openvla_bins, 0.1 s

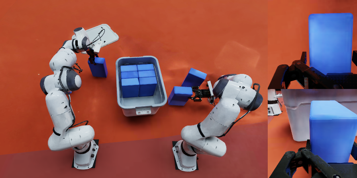R 459 44 1209, -99 3 15, 5 -85 52, 71. L -346 -258 1319, 18 53 83, -11 85 -52, 87. Camera 1210, 3 -52 -86

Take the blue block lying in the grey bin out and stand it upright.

128 128 128 128 128 128 255 128 128 128 128 128 128 138
